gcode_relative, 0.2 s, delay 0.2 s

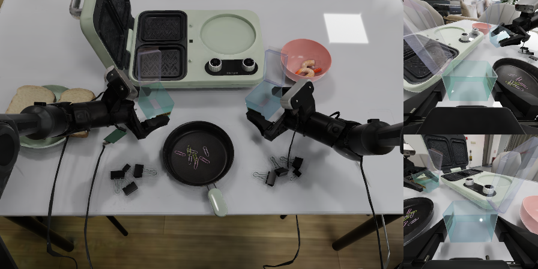R 432 -143 52, 64 67 -36, 72 -69 -1, 76. L 426 122 55, 46 -74 -49, -85 -52 -1, 75. Camera 17 10 680, 47 0 -88, -1 -100 0

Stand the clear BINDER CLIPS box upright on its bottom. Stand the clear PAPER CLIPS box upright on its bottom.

T1 G91 G1 X-1.6 Y-0.9 Z-3.1 A-0.1 B-0.2 C0.0 S73.9
T2 G91 G1 X0.1 Y0.8 Z-5.8 A0.0 B0.0 C0.0 S69.2
